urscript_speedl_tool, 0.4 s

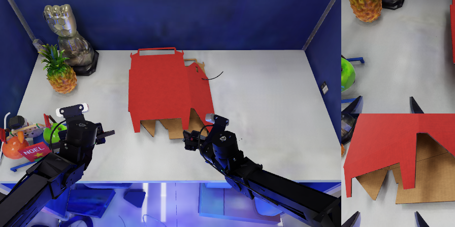R 69 735 369, -49 48 73, 77 62 11, 49. L -247 663 353, -20 59 78, 97 0 24, 43. Camera 846, 0 85 52, 100 0 0

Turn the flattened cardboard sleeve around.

speedl(in_tool([0.032, 0.058, -0.049, 0.23, -0.07, 0.25]), a=5) # right
rq_move(110) # right
speedl(in_tool([-0.035, 0.110, 0.007, -0.05, 0.00, 0.04]), a=5) # left
rq_move(129) # left
